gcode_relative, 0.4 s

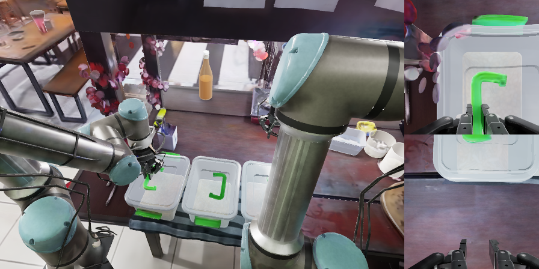R 529 -253 177, 0 0 -100, 1 100 0, 34. L 302 202 134, 0 0 -100, -7 -100 0, 14. Camera -252 -71 899, 72 10 -69, 13 -99 0

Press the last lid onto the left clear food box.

T1 G91 G1 X-0.3 Y2.4 Z-0.6 A0.1 B0.2 C0.0 S31.1
T2 G91 G1 X1.1 Y-1.1 Z1.2 A-0.2 B-0.2 C0.0 S3.4
